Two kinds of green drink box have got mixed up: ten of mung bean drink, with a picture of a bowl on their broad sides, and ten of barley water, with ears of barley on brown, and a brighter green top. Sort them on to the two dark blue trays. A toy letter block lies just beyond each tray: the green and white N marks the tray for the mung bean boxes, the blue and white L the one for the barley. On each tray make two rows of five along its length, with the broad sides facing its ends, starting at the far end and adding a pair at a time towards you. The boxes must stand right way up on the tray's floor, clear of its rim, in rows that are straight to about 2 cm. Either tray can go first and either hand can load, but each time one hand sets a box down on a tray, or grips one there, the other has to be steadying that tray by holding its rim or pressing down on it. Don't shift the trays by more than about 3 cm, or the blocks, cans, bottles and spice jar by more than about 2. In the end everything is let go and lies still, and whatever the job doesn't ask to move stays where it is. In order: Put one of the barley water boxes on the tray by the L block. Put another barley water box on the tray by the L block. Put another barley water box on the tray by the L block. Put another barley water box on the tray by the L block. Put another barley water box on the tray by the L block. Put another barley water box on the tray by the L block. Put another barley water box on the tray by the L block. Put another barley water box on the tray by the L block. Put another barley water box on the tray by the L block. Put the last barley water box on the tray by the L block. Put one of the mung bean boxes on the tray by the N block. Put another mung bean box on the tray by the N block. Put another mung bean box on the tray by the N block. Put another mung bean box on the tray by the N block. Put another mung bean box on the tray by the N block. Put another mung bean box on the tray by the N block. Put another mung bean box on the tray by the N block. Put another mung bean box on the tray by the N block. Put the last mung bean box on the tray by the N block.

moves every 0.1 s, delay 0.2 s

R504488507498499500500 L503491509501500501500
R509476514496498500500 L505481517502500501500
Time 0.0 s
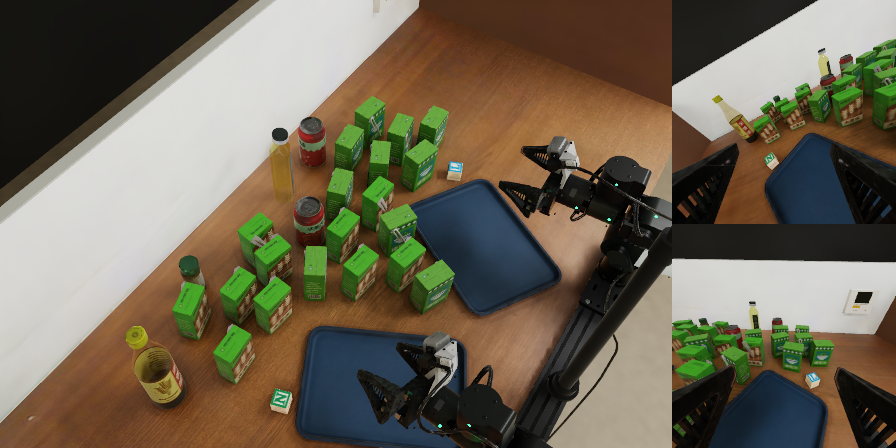C555 R576720442414503552552503586100 L514726348428512569566544561100

R513475521488494499500 L509481535500498495500
R512473519484487500500 L508477546499493489500
R508496512472479498493 L507475555497488482500
R502513504465473498493 L504476557496482476500
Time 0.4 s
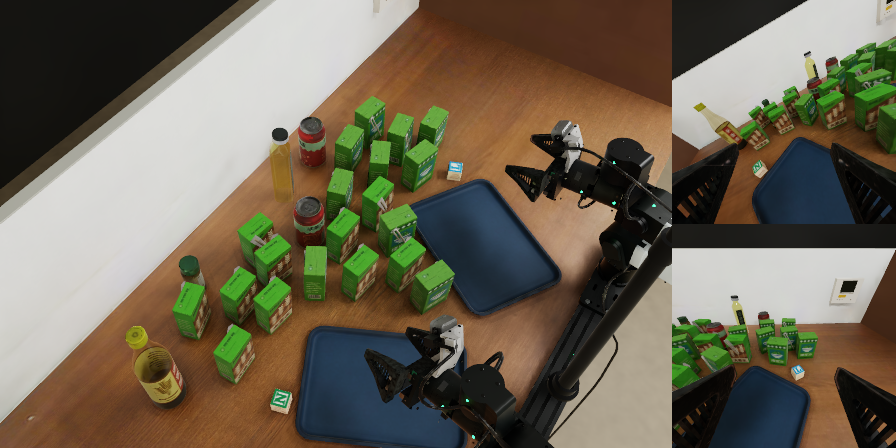C555 R584720455421516559561510579100 L520726362436520575574543551100

R497519497463471499464 L505474559498481472493
R496516498466472500467 L509471562501482470493
R497516503471475499460 L510473563504483471492
R499520510474478498463 L511478564505484471500
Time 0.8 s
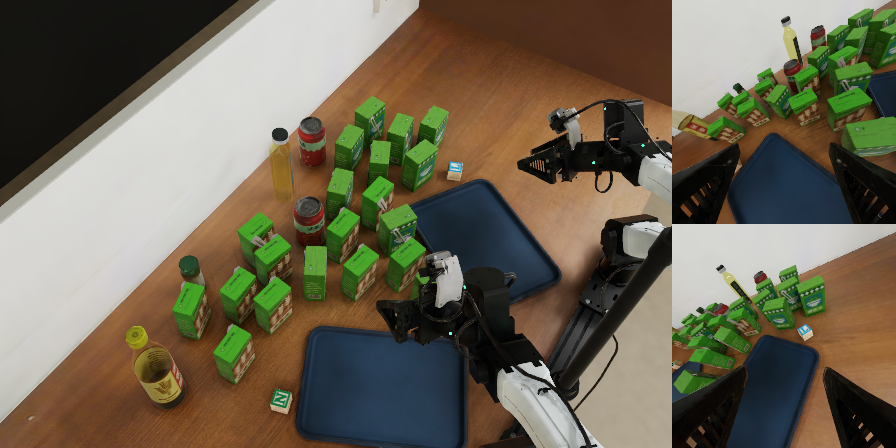C555 R588737455416550522550555567062 L525728381440554558579533551094

R497528510475478497460 L511495565504486471500
R495535509473479496469 L513509568503488471500
R495543506474481495484 L513519560504491476500
R495550502474483494500 L510524550505493481500
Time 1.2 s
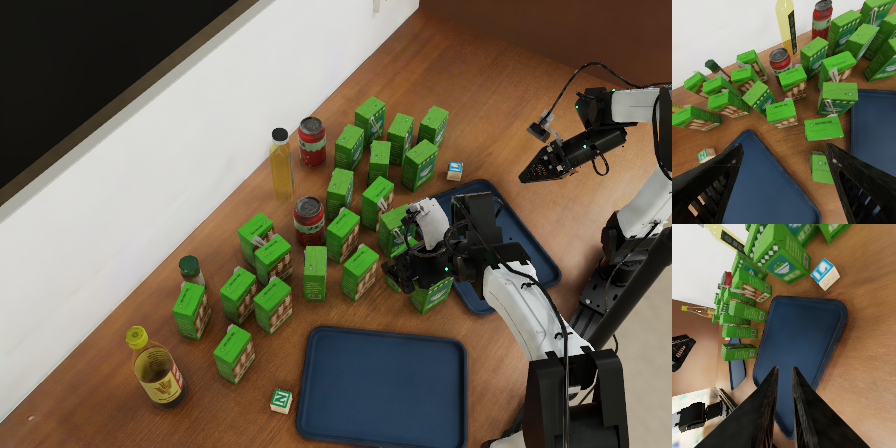C555 R588749453419555478543580541000 L527729399450573545578516561090

R497543502483488496500 L508523528504495488500
R498534502492493499500 L505521516504497493500
R498516505500497501500 L502508509504498497500
R497506508503498502500 L502505504502498498500
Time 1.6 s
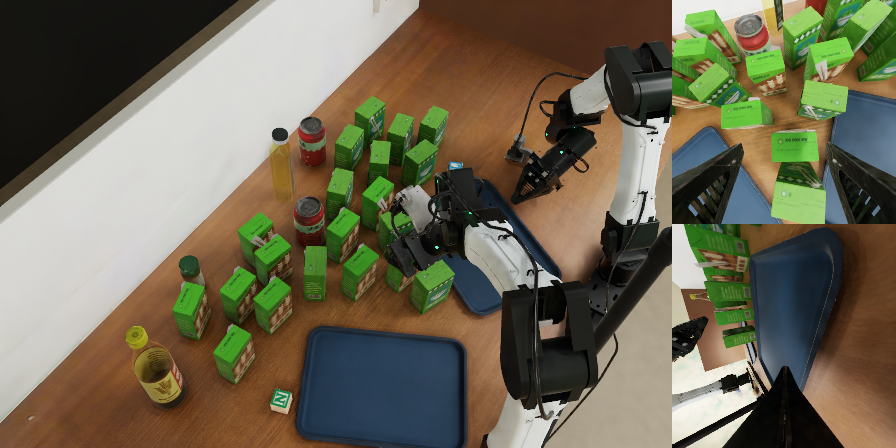C555 R588765450427549452544587522000 L529740410459580543576504565090

R497501510504498502500 L501505501
R497500510504498502500 L501504502
R497500509504499501500 L501504502
R497500507503499501500 L501504502
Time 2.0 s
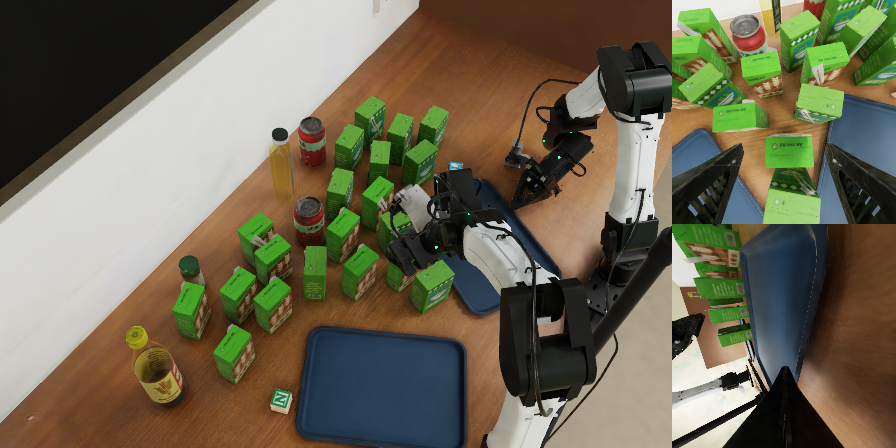C555 R588766450428549451544587522000 L529740410459580544576503565090

R497500505 L501503501
R498500504
R499500503
hold
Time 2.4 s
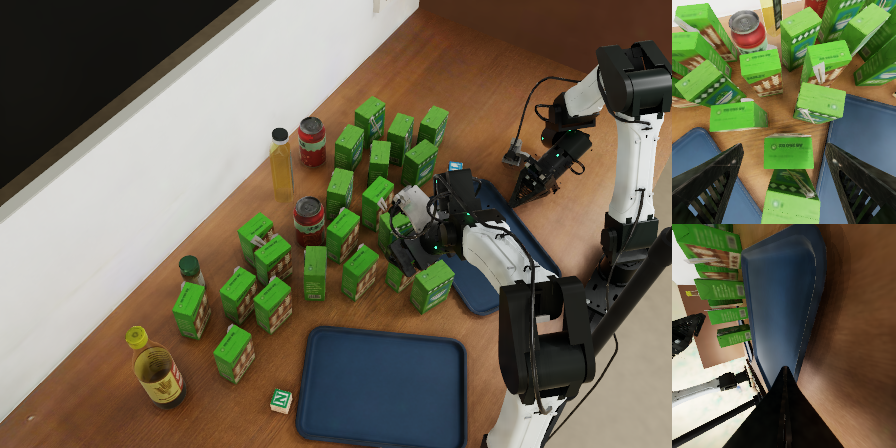C555 R588766451428550452543587525000 L529741410459580544575502566090

hold
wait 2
R499504500
R499509500
R499512499
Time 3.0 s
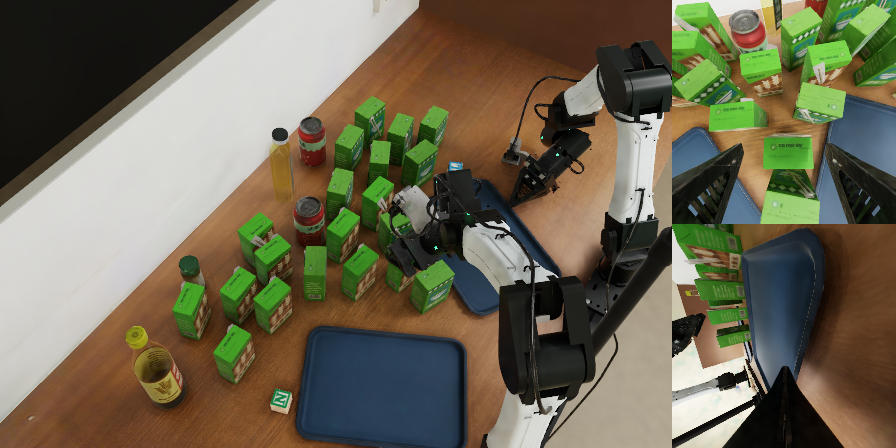C555 R588767452428550452543587526000 L529741410459580544575502567090

R500510498
R501511497
R503513497
R504513497500499497500
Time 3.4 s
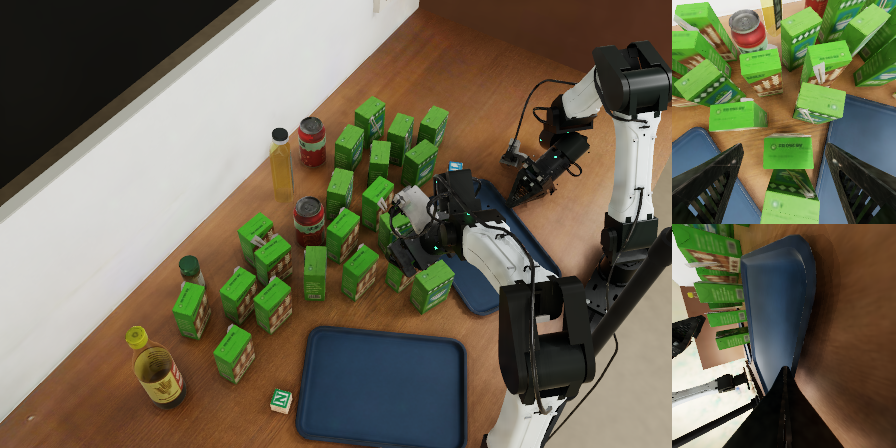C555 R586768452425547453541588524000 L529741410459580544575502567090

R505514496500498496500
R507515496501497495500
R508515495501497495500
R508514495501496494500
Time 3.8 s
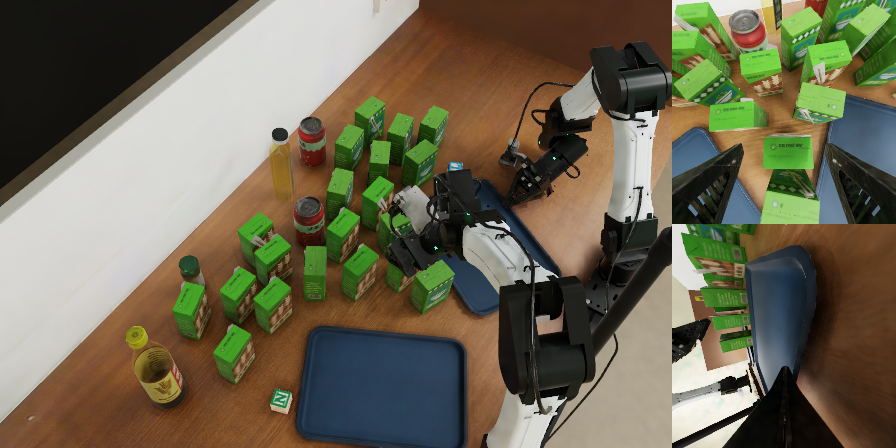C555 R585768453423544454539590522000 L529741410459580544575502567090

R509514495501496494500
R509514495501496494500
R509514495501496494500
R509514495501496494500
R509513495501496494500
R509513495501496494500
R509513495502496493500
R509513495502496493500
R510513495501496493500
R510513495501496494500
R510513495502496494500 L500506501
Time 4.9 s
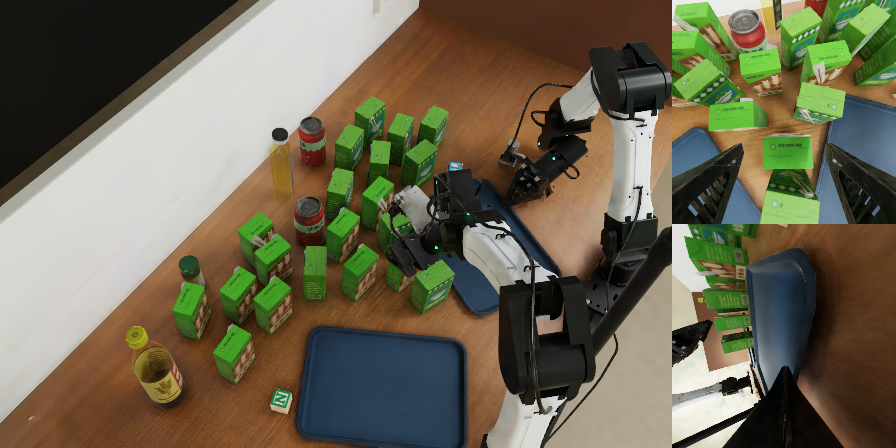C555 R585768453423544454538590521000 L529741410459580544575502566090

R510513495502496494500 L500511501
R510513495501495494500 L501521500
R509513494501495493500 L501529499
R510513495502496493500 L500528498
R510513495502496493500 L500523497
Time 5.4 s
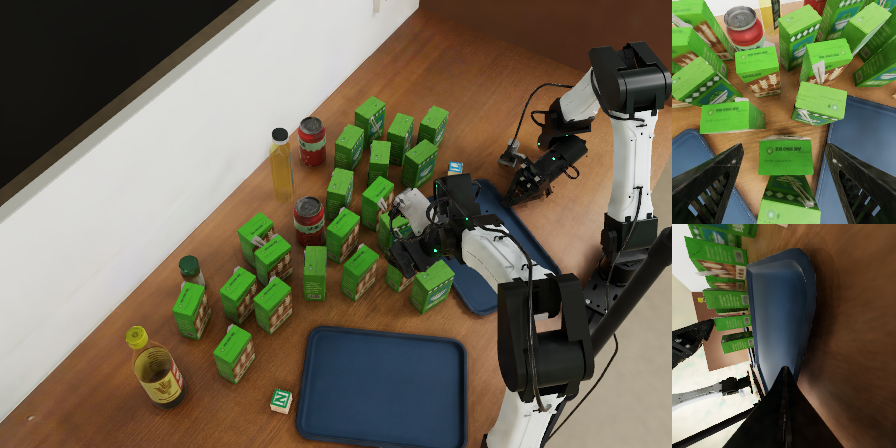C555 R585768453422544454538590521000 L530746411459579546575501566090

R510513495501496493500 L500512498
R510513495501496493500 L499505499
R510513495502496493500
R510513495502496493500
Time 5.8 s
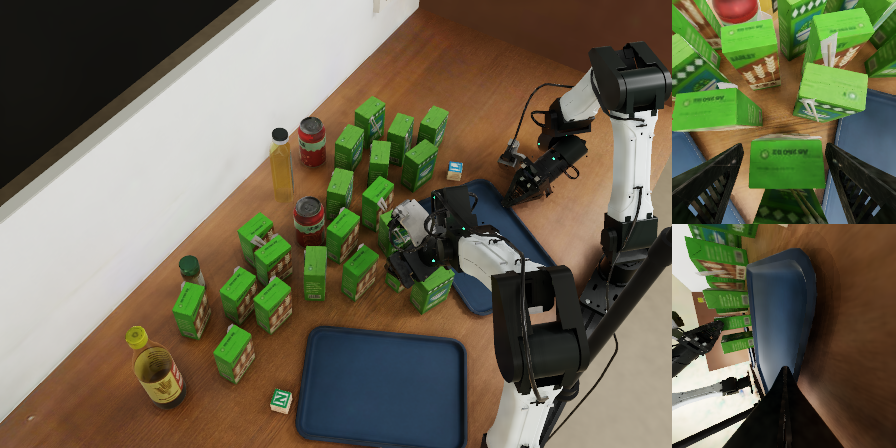C555 R585768453422544454538590521000 L530752410459580544575501566090

R510513495501496493500
R510513495501496493500
R510513495502496493500
R510513495502496493500
R510513495501496493500
R510512495501496493500
R510512495501496493500
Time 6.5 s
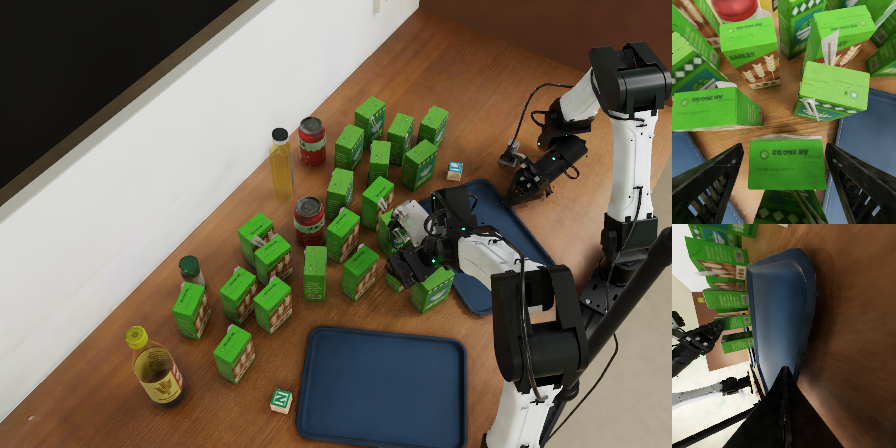C555 R585768453422544454538590521000 L530752410459580544575502566090

R510512495502496493500 L499500500500499500460
R510512495502496493500 L500500500500499500460
R510512495501496493500 L499495502502499500462
R510512495501496493500 L497491503503499501476
R510512495501496493500 L498468508506499502478
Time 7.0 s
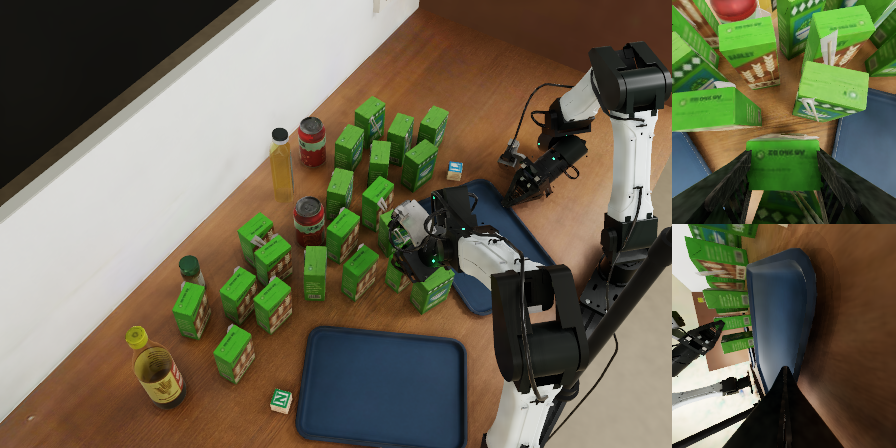C555 R585768453422544454538590521000 L530752411459580544575501566053

R510512495502496493500 L500446513509499502479
R510512495502496493500 L511440523507500502479
R510511495501496493500 L522436537509502502490
R510511495501496493500 L537434554512505503490
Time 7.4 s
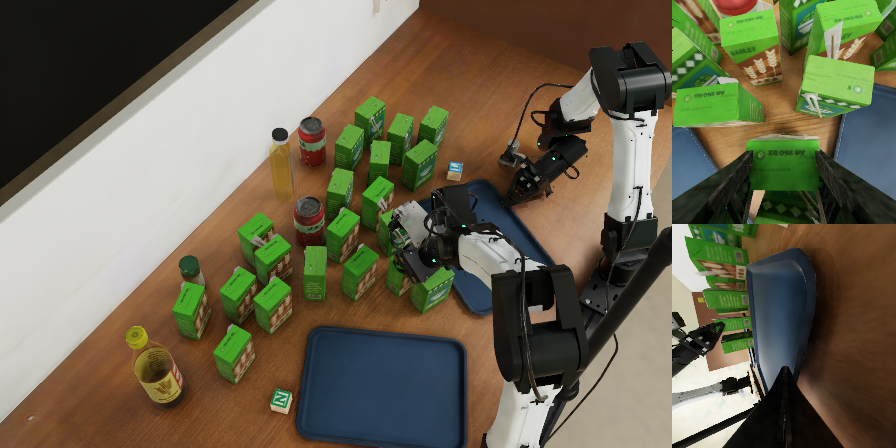C555 R585768453422544454538590521000 L531750409461583539575505566053

R510511495502496493500 L546444557511507502490
R510511495502496493500 L551461555508508502490
R510511495501496493500 L553469554507509501490
R510511495501496493500 L550475559507510501490
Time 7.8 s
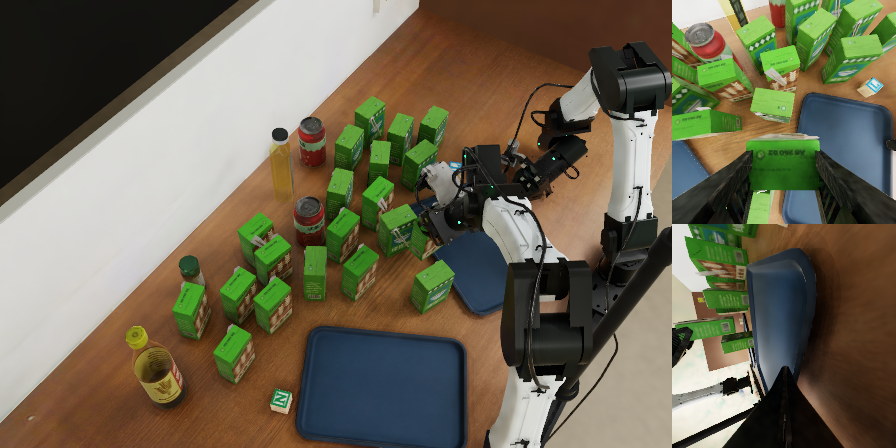C555 R585768453422544454538590521000 L546738425466581547582502557053

R510511495502496493500 L548478562507511500490
R510511495502496493500 L543485563507510500490
R510510495502496493500 L540491561507510500490
R510510495501496493500 L533494551507508500490
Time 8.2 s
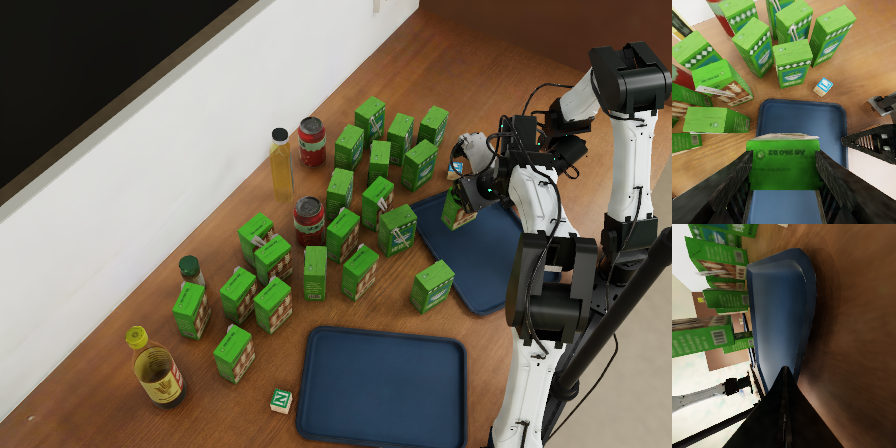C555 R585768453422544454538590521000 L563739444472581551589502546053

R510510495501496493500 L526494542506506500490
R510510495502496493500 L516490530506503501490
R510510495502496493500 L509485526508500501490
R510510495501496493500 L502487517507499501490
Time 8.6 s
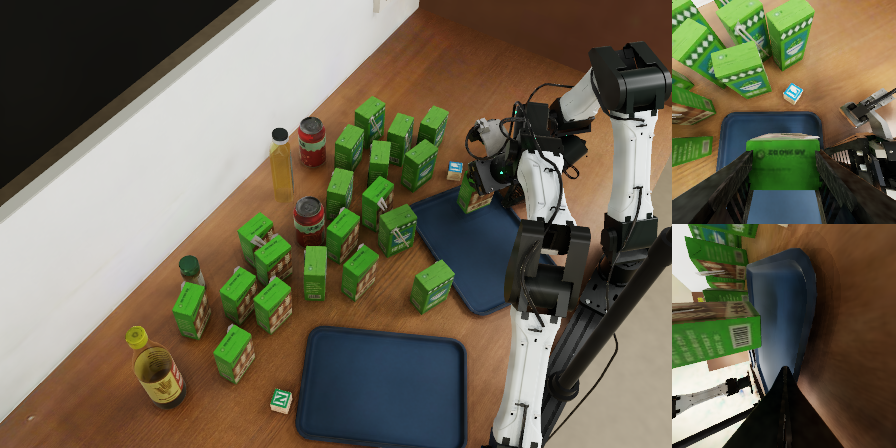C555 R585768453422544454538590521000 L571747457476582552592502540053

R510510495502496493500 L498491512506499502490
R510510495502496493500 L498491511506499502490
R510510495502496493500 L498491510506499502490
R510510495501496493500 L498501505502499502490
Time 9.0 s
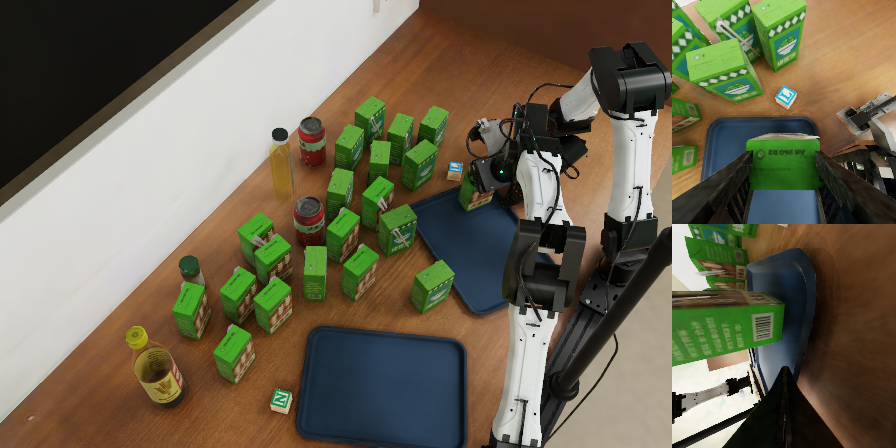C555 R585768453422544454538590521000 L572749460476581554592501540053

R510509495501496493500 L498510502499500501490
R510509495502496493500 L498507501
R510510495502496493500 L498503501
R510510495502496493500 L498503501
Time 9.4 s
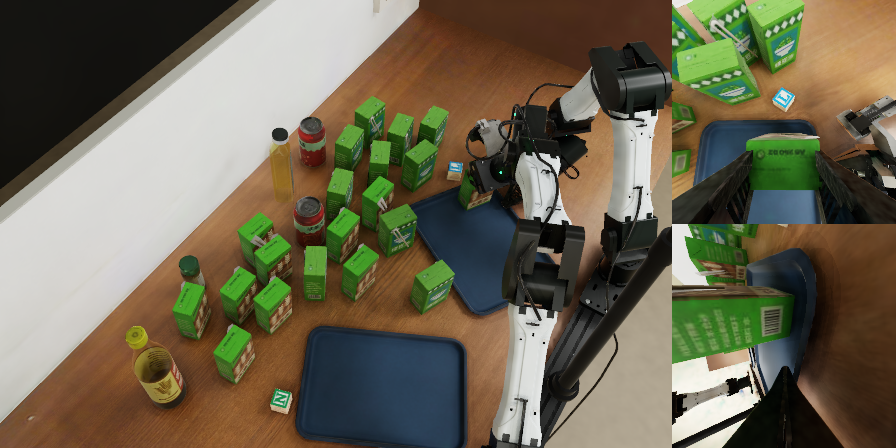C555 R585768453422544454538590521000 L572751461476580554592500540053

R510510495501496493500 L498503501
R510510495501496493500 L498503501
R510510495502496493500 L498503501
R510510495502496493500 L498503501
R510510495502496493500 L498503501
R510510495501496493500 L499503501
R510511495501496493500 L499503501
R510511495502496493500 L499503501
R510511495502496493500 L499503501
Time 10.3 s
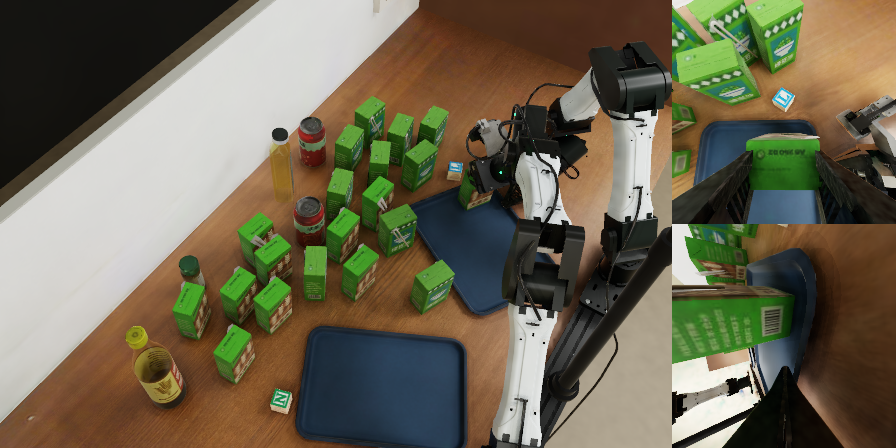C555 R585768453422544454538590521000 L572751461476580554592501539053

R510511495501496493500 L500502501
R510512495501496493500 L500502501
R510512495502496493500 L500502501
R510512495502496493500 L500501501500499500525
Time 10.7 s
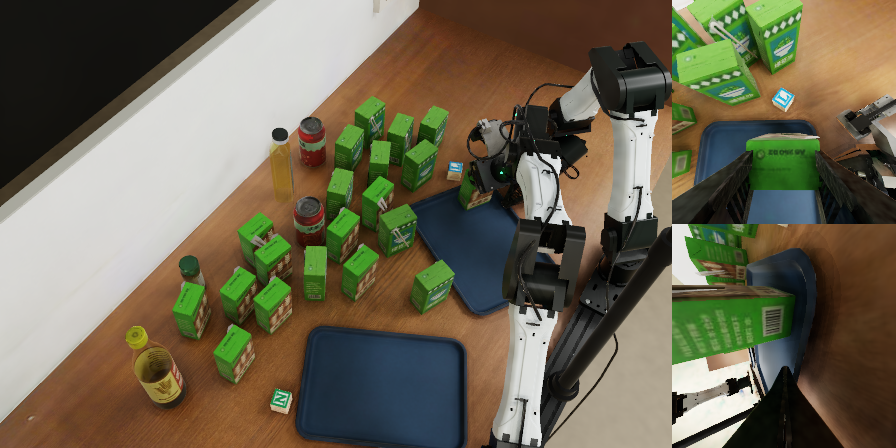C555 R585768453422544454538590521000 L572751461476580555592502539053

R510512495501496493500 L500501500500499500525
R510512495501496493500 L502468502505500500518
R510512495501496493500 L504427504512500499500
R510512495502496493500 L503413502516499501500
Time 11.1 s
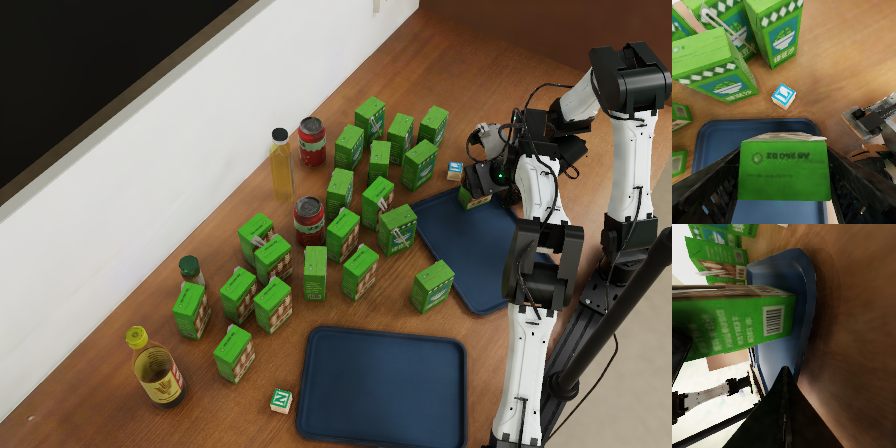C555 R585768453422544454538590521000 L572755460475581552592503539076

R510512495502496493500 L502407498518499502500
R510512495501496493500 L491409486515498501500
R510512495501496493500 L482420473509497500500
R510512495502496493500 L462438461504494499500
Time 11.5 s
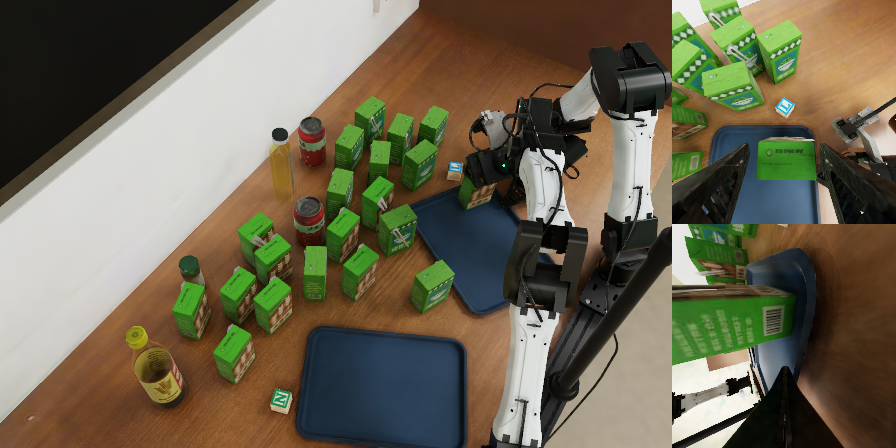C555 R585768453422544454538590521000 L571739461473576560591500541076

R510512495502496493500 L446452453502492499500
R510512495501496493500 L431463447500488497500
R510511495501496493500 L428468445500486496500
R510511495502496493500 L435475445500487495508
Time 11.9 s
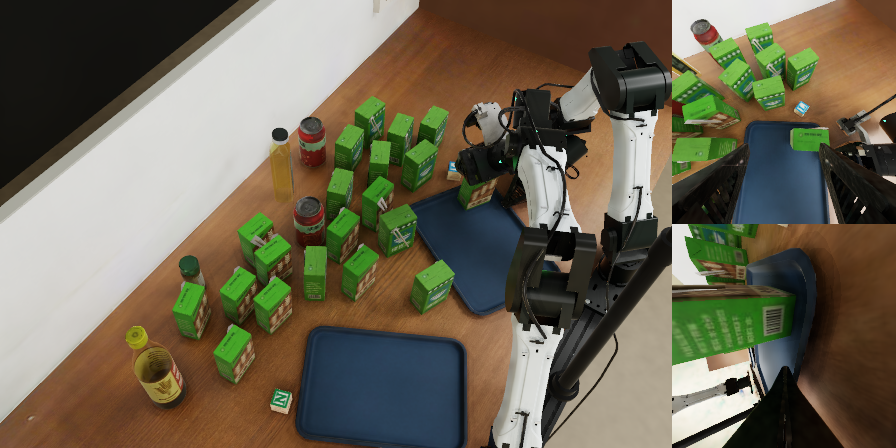C555 R585768453422544454538590521000 L557728448468576556588501548076

R510511495502496493500 L442483444500487495508
R510511495501496493500 L444490443500488495508
R510511495501496493500 L443495444500488495505
R510511495502496493500 L442497444500490495500
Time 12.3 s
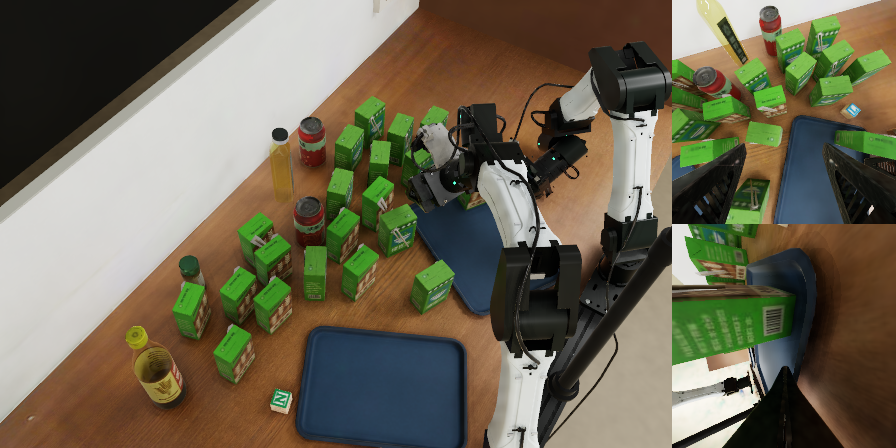C555 R585768453422544454538590521000 L534728430461580546578502562086

R510511495502496493500 L443499446501491496500
R510511495501496493500 L454507454500495496500
R510511495501496493500 L465514462498498496500
R510511495502496493500 L484518477499501497500
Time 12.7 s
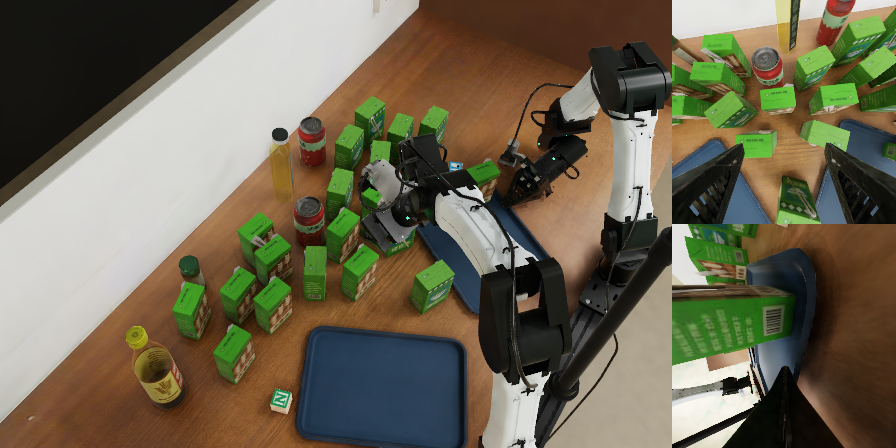C555 R585768453422544454538590521000 L512734412458583536568502574088

R510511495502496493500 L497517487500503498500
R510510495501496493500 L505508493501503499500
R510510495501496493500 L507501495501503498500
R510510495502496493500 L506496497502502499500
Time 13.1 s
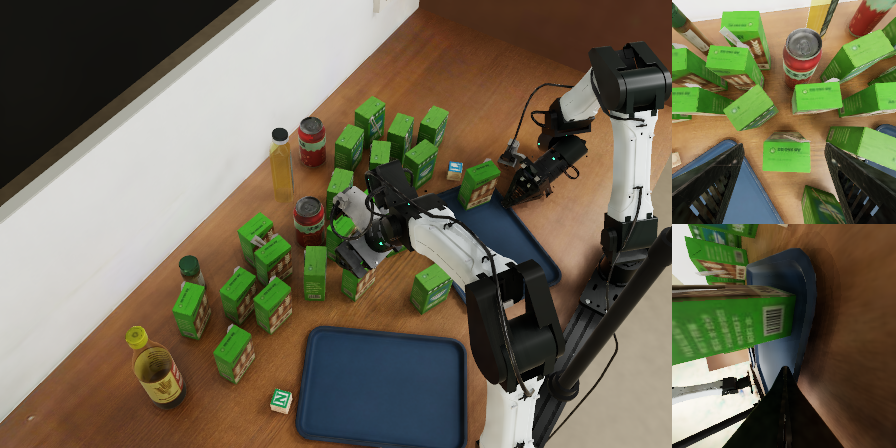C555 R585768453422544454538590521000 L506742407459585533567503574088

R510510495502496493500 L505494497502502499500
R510510495501496493500 L505495496
R510510495501496493500 L505495496
R510510495502496493500 L505492498
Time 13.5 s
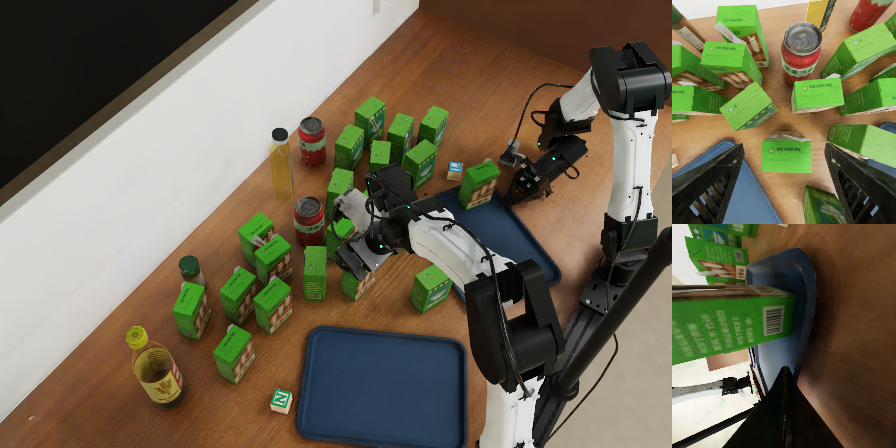C555 R585768453422544454538590521000 L507742406460585533567503574088

R510510495502496493500 L503489499
R510510495502496493500 L501489500
R510510495501496493500 L500493500
R510510495501496493500 L500498500
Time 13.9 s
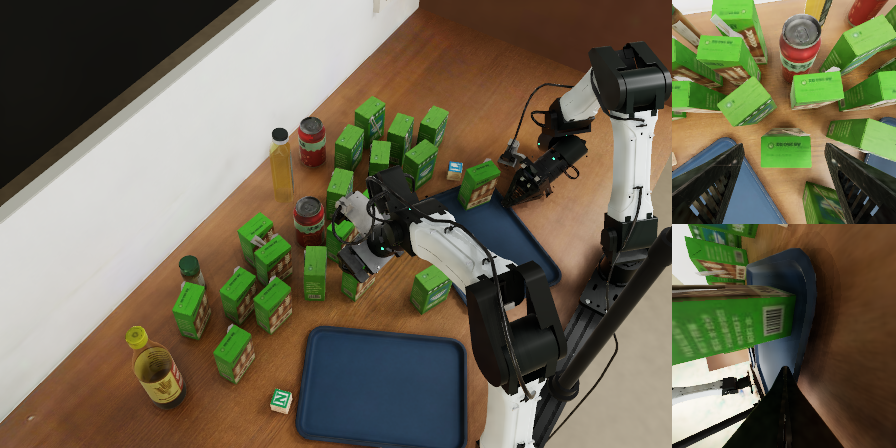C555 R585768453422544454538590521000 L508741406461585535568501573088

R510510495502496493500
R510510495502496493500
R510510495502496493500 L500510500
R510510495501496493500 L501519500
R510510495501496493500 L501533499
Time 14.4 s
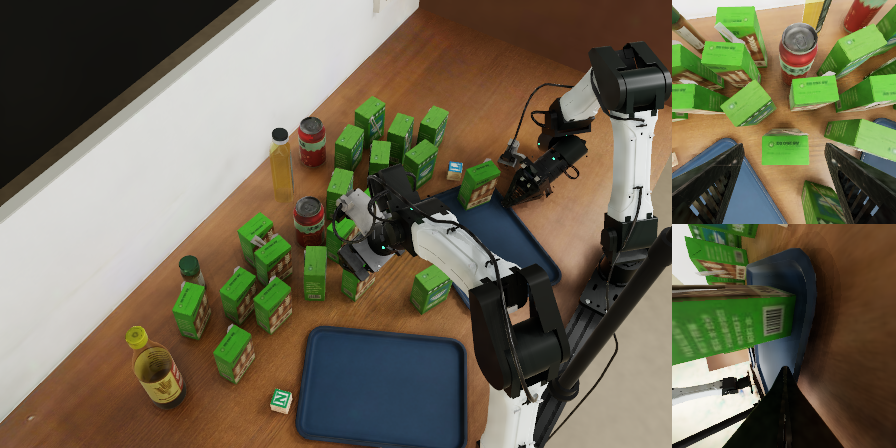C555 R585768453422544454538590521000 L508741406461585536568501573088

R510510495502496493500 L501544499
R510510495502496493500 L501544498497500498500
R510510495502496493500 L502544496495500498500
R510510495501496493500 L502532496495500498500
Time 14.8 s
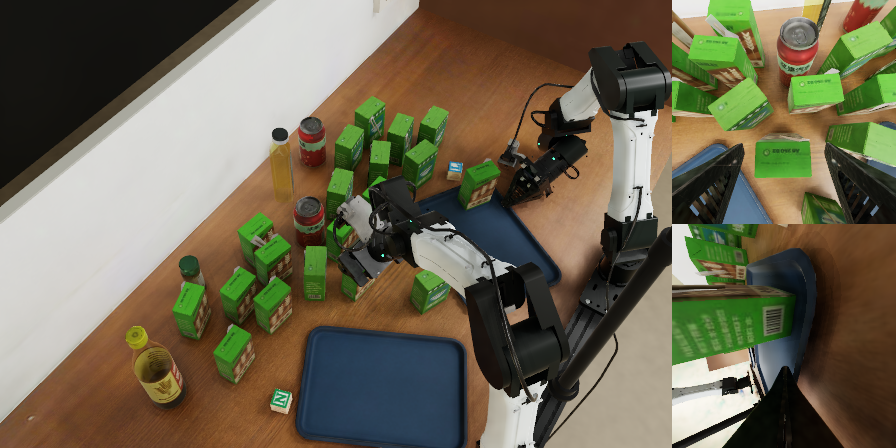C555 R585768453422544454538590521000 L507748407459583539568499573088

R510510495501496493500 L502521497496500498500
R510510495502496493500 L501515498496499499500
R510510495502496493500 L501515499496499499500
R510510495502496493500 L500515499497499499500
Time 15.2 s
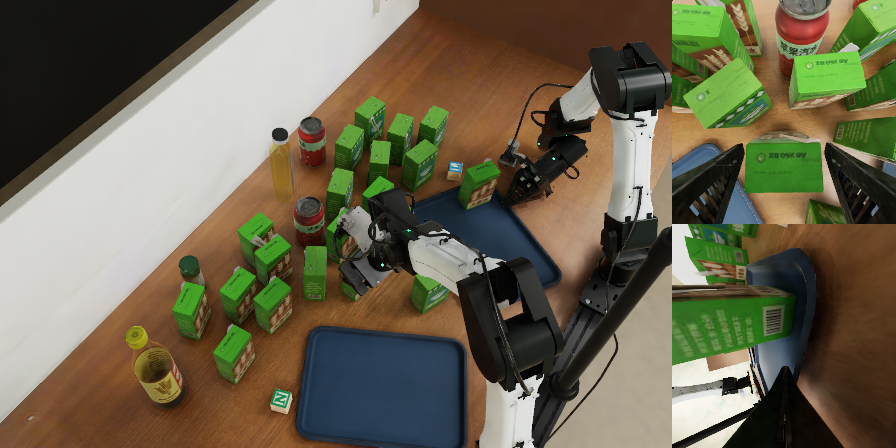C555 R585768453422544454538590521000 L508752406460583538568499573088

R510510495502496493500 L500514499497500499500
R510510495501496493500 L500511499
R510510495501496493500 L500506499
R510510495502496493500 L500503500
R510510495502496493500
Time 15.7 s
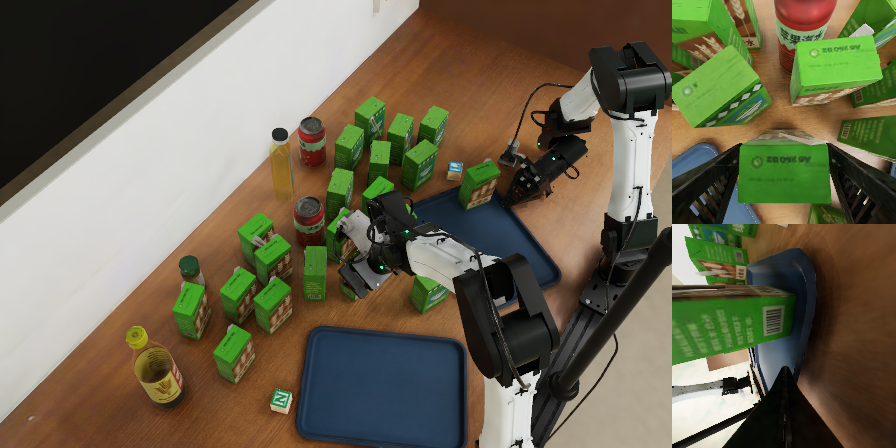C555 R585768453422544454538590521000 L508756406461585536568501573088

R510510495502496493500
R510510495501496493500
R510510495501496493500
R510510495502496493500
R510510495502496493500 L500501499499500500460
R510510495501496493500 L500501499499500500460
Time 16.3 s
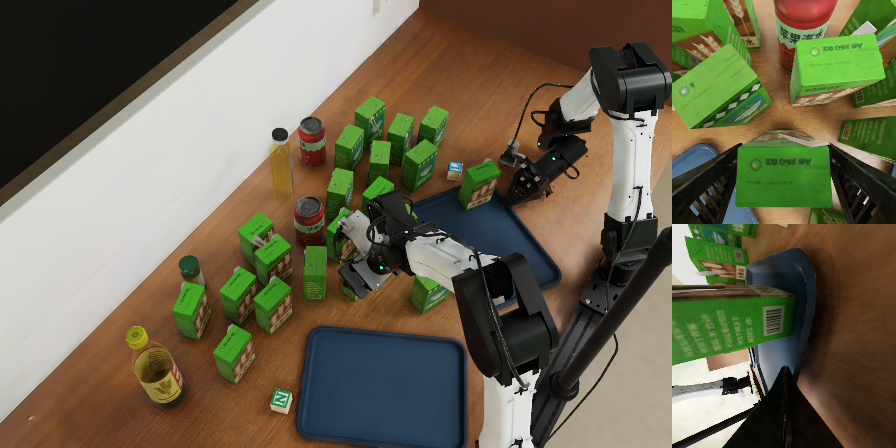C555 R585768453422544454538590521000 L508756406461585536568501573088

R510510495502496493500 L498495502501499501463
R510510495502496493500 L497491503502499502476
R510510495502496493500 L496465505505499503479
R510510495502496493500 L496440508508498505479
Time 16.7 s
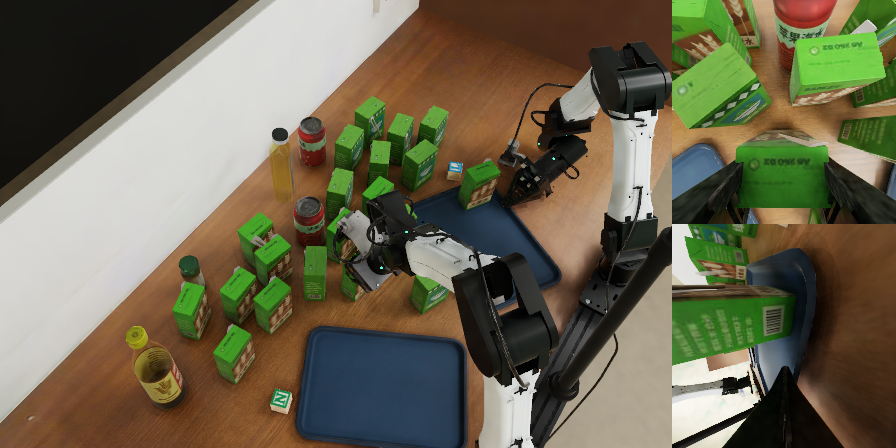C555 R585768453422544454538590521000 L508756406461585536568501573053

R510510495501496493500 L507429508508500506479
R510510495501496493500 L516420513511501507490
R510510495502496493500 L536418526514505507490
R510510495502496493500 L550424533515507505490
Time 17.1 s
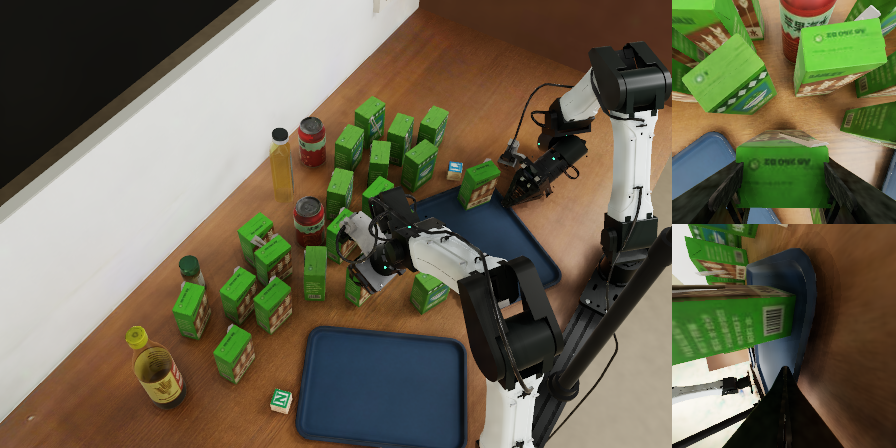C555 R585768453422544454538590521000 L512750403462587531570504572053

R510510495502496493500 L558441541512509503490
R510510495501496493500 L560456544509510502490
R510510495501496493500 L556461550509510502490
R510510495502496493500 L555468554508510501490
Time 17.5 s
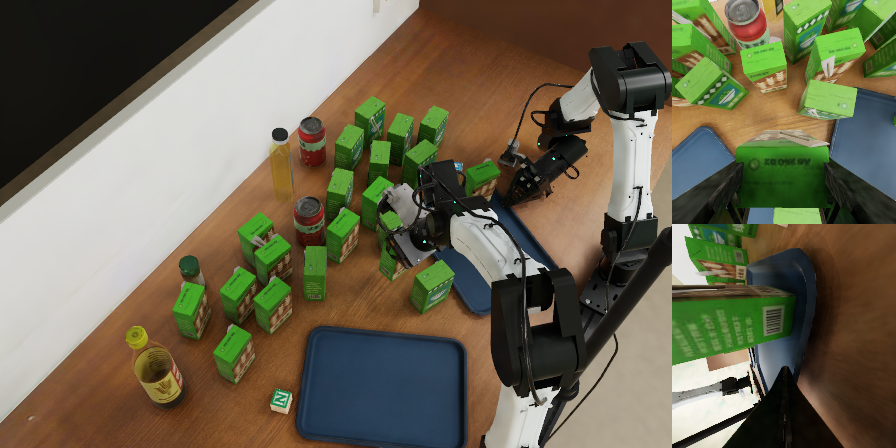C555 R585768453422544454538590521000 L532739413466585540579503561053

R510510495502496493500 L548476557506511501490
R510510495501496493500 L543478561507511500490
R510510495501496493500 L523487563508509500490
R510510495502496493500 L507496562508508500490
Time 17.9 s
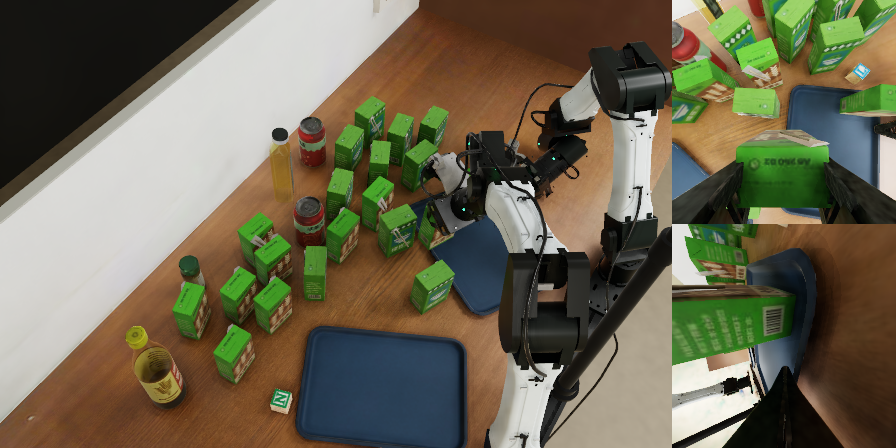C555 R585768453422544454538590521000 L550738430472585544587503549053

R510510495502496493500 L497502552507506500490
R510510495502496493500 L496503545507506500490
R510510495502496493500 L495496534507504500490
R510510495501496493500 L494490529508502500490
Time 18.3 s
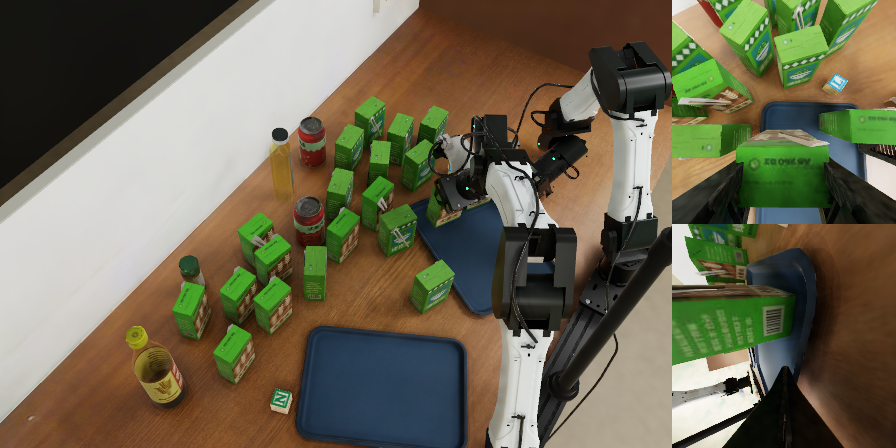C555 R585768453422544454538590521000 L553748444476586546591503542053

R510510495501496493500 L495489521507501500490
R510510495502496493500 L496491516507501499490
R510510495502496493500 L496490515506501499490
R510510495501496493500 L496490514506500499490
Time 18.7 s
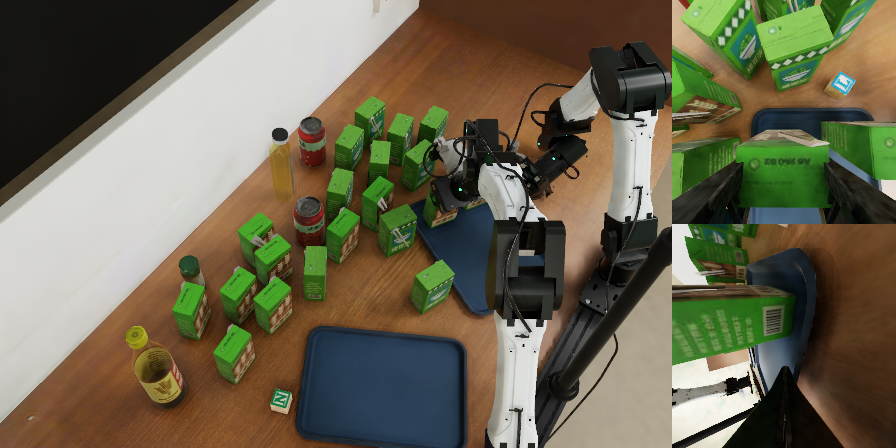C555 R585768453422544454538590521000 L552754448477586547591502541053

R510510495501496493500 L496499509502500499490
R510510495502496493500 L497505507501500499490
R510511495502496493500 L497502506
R510511495502496493500 L497502506
